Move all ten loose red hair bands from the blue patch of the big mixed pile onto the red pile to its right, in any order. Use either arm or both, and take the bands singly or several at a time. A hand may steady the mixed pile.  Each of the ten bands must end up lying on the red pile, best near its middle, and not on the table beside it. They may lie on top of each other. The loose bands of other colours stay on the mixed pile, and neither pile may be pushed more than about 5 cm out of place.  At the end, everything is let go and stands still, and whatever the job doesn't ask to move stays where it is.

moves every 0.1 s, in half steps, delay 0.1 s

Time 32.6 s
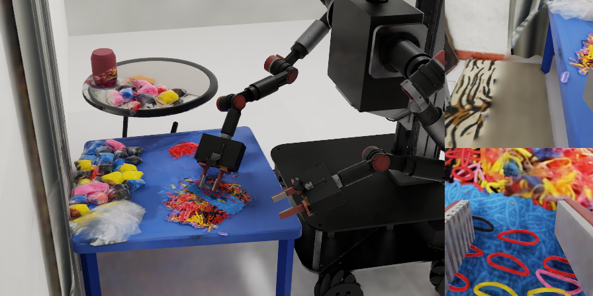C530 R490770657467567433410500544041e559717762 L538744596409537483481499598070e676731621

hold
hold
hold
R496506499500506500492
R494514501500512500492
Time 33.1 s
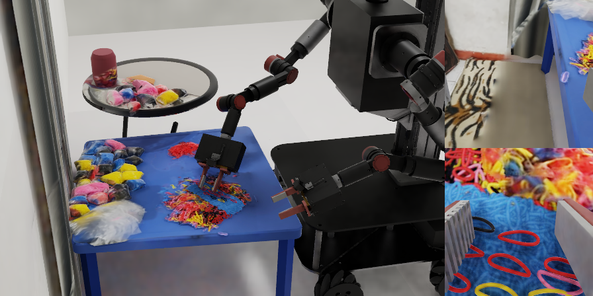C530 R490770656466567434411500546038e559717762 L538744596409537483481499598070e676731621

R498514500500506500500
R500514500
R500512502500500500494
R502510502500500500494
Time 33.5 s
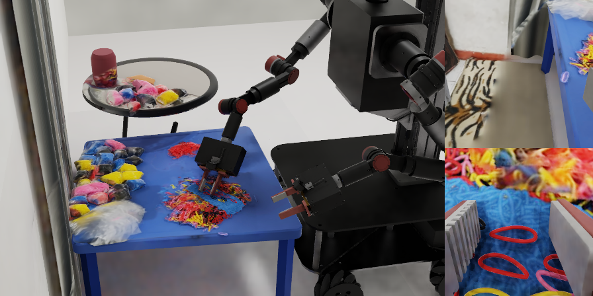C530 R489773656464567435412500548033e560717761 L538744596409537483481499598070e676731621

R502506500500500500485
R500502502500500500487
R500502502500500500494
hold
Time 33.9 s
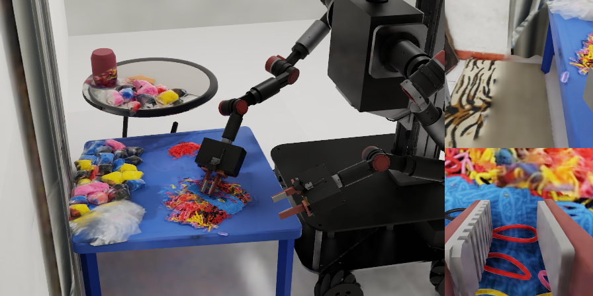C530 R489774656464566434412500548022e560717761 L538744596409537483481499598070e676731621

hold
hold
R500488502500502500506
R499476504
R488464538498522500500
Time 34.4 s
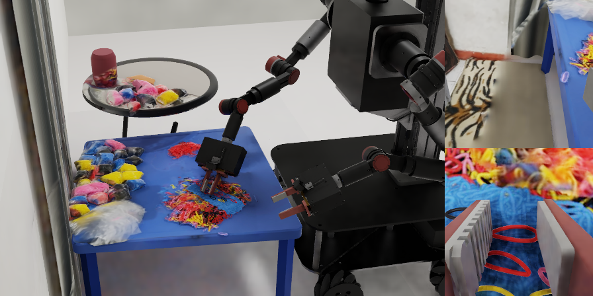C530 R489771657463567435413500549022e562720763 L538744596409537483481499598070e676731621

R478456571498542502500
R467470602499550504500
R462486621499556504500
R463498625499558504500
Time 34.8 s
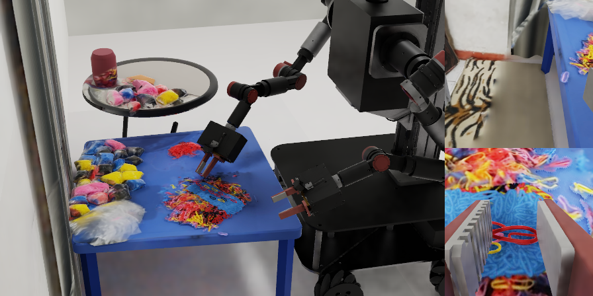C530 R482764678440565452438500578022e570727768 L538744596409537483481499598070e676731621

R465502624499556506500
R465502624499556506500
R465502624499556504500
R463508623501556504500
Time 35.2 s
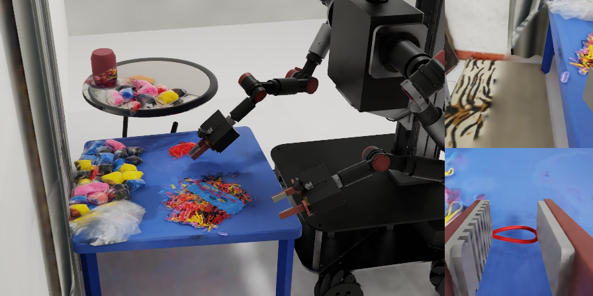C530 R474765705423562482477500597022e579731769 L538744596409537483481499598070e676731621

R463514623501558504500
R469522606501554504500
R473528593501550504500
R485520552502528502500
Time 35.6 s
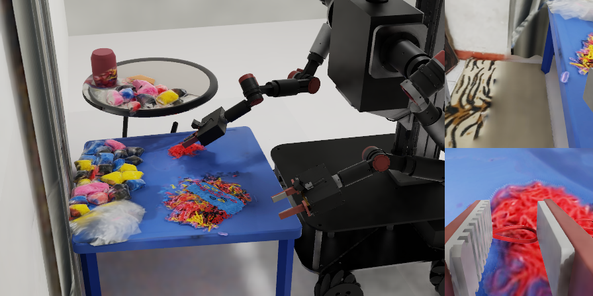C530 R467769729421559516520501598022e579729767 L538744596409537483481499598070e676731621

R495510517502508500500
R497506504500504500514
R498502500500502500508
hold
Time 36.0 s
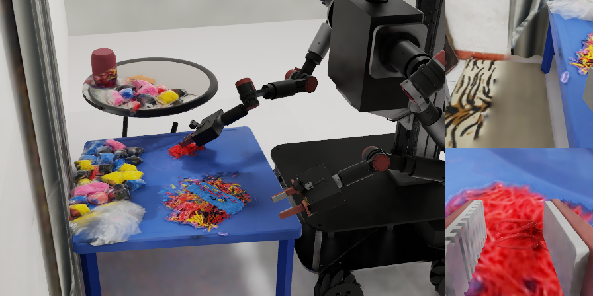C530 R467771732422559519524500597033e577728766 L538744596409537483481499598070e676731621

hold
hold
hold
R501490494500496500500
R502478488500492500500
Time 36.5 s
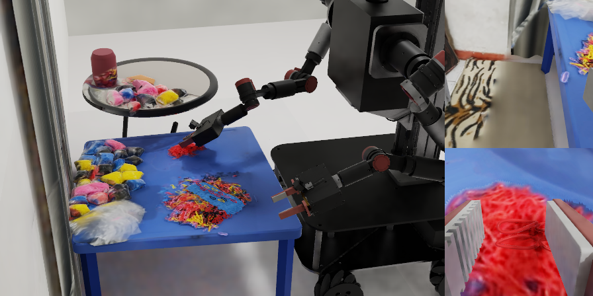C530 R467770731421559519523500597031e578728766 L538744596409537483481499598070e676731621

R514468450500476498511
R524462411499460496511
R531474388497456495505
R533490376499454494500
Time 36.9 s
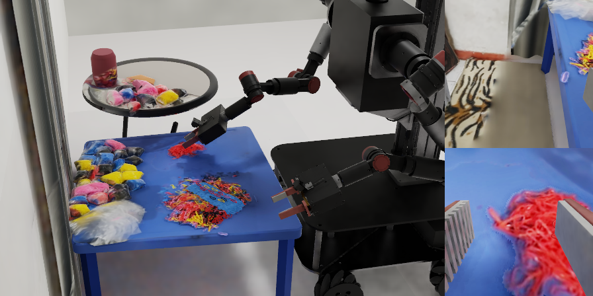C530 R471763715420561498498500600042e579728765 L538744596409537483481499598070e676731621

R534498372501452494500
R533498374499452496500
R533498374499454496500
R533498374501454496500
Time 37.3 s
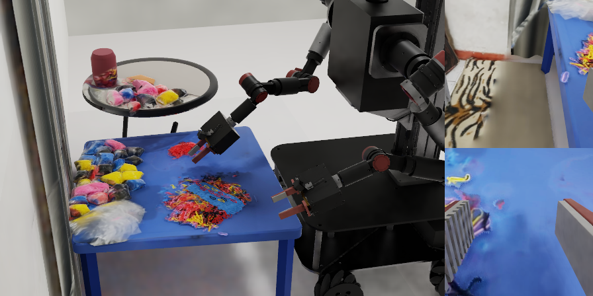C530 R478764687429564471461500592042e576726762 L538744596409537483481499598070e676731621

R532506382501454496500
R528514391501454494500
R518522432501470496500
R506526471500488500500
